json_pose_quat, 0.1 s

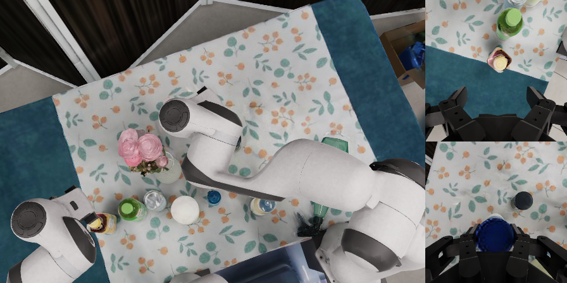R 448 62 236, 11 -21 -97, -94 -34 -3, 44. L 285 449 298, 0 0 -100, -95 -32 0, 85. Camera 156 137 1591, 17 -6 -98, -30 -95 1
{"right": {"position": [0.448, 0.062, 0.236], "rotation": [0.054, 0.810, -0.574, 0.107], "gripper": 0.044}, "left": {"position": [0.285, 0.449, 0.298], "rotation": [0.001, 0.814, -0.581, -0.001], "gripper": 0.085}}

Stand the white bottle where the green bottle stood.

{"right": {"position": [0.401, 0.079, 0.227], "rotation": [0.062, 0.807, -0.581, 0.085], "gripper": 0.004}, "left": {"position": [0.281, 0.447, 0.295], "rotation": [0.001, 0.813, -0.582, 0.002]}}
